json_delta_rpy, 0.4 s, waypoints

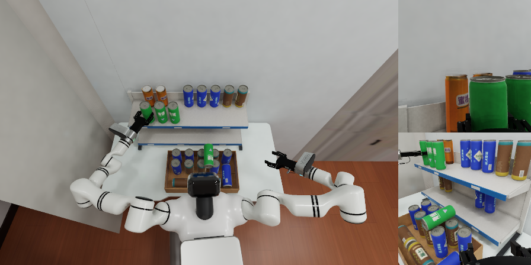R 270 -364 328, 61 61 -50, 71 -71 0, 62. L 545 285 388, 88 -47 0, -47 -88 0, 56. Camera -150 29 1319, 51 -2 -86, -5 -100 0

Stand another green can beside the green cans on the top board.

{"right": {"position": {"x": 0.1, "y": -0.1, "z": 0.0}, "rotation": {"roll": -0.1, "pitch": 0.0, "yaw": 0.0}}, "left": {"position": {"x": -0.6, "y": -0.9, "z": -0.2}, "rotation": {"roll": 0.0, "pitch": -0.1, "yaw": -0.1}, "grip": 1.00}}
